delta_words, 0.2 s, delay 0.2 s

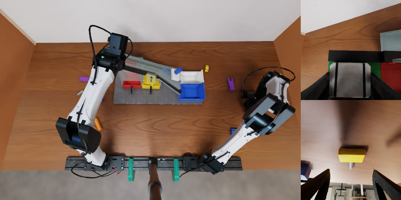R 554 846 206, 12 87 -48, 97 -1 24, 58. L -194 630 427, -37 70 61, 88 47 -1, 52. Camera 891, -1 95 32, 100 1 0

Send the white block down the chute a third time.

R right 0 open 1 L right 2 up 2 tipaway 0 open 15
